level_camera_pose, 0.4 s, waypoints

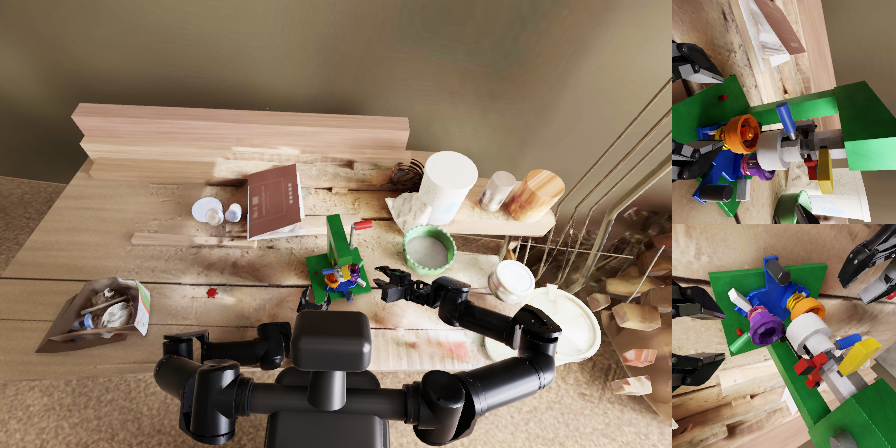R 176 1162 565, -62 52 58, 9 -69 71, 36. L -41 1178 499, 22 25 94, 95 17 -27, 61. Camera 1276, 2 83 56, 100 -2 0
R544791391438552558509431571036 L490794375522525594595517473061

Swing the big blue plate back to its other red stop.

R540794383443543570550450571036 L453797375529542586592513463062
